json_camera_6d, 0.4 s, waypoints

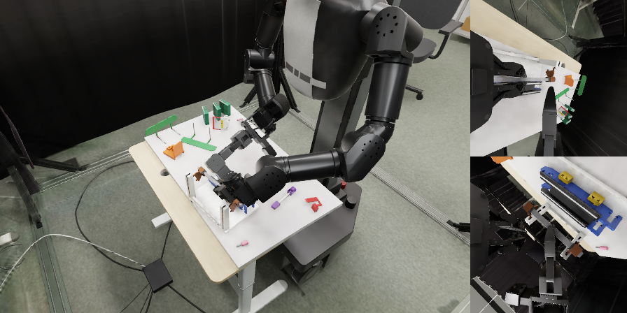R -81 28 1083, -74 64 -20, 26 -1 -97, 17. L -56 107 1105, -33 3 94, 71 -65 27, 10. Camera 964, 0 -72 -70
{"right": {"position": [-0.081, 0.028, 1.083], "rotation": [0.623, 0.765, 0.160, 0.257, -0.007, -0.966], "gripper": 0.017}, "left": {"position": [-0.056, 0.107, 1.105], "rotation": [-0.626, -0.756, -0.194, 0.707, -0.654, 0.269], "gripper": 0.010}}

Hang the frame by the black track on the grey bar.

{"right": {"position": [-0.080, 0.028, 1.083], "rotation": [0.624, 0.765, 0.161, 0.256, -0.006, -0.967], "gripper": 0.017}, "left": {"position": [-0.060, 0.109, 1.102], "rotation": [-0.623, -0.757, -0.194, 0.708, -0.652, 0.272], "gripper": 0.000}}
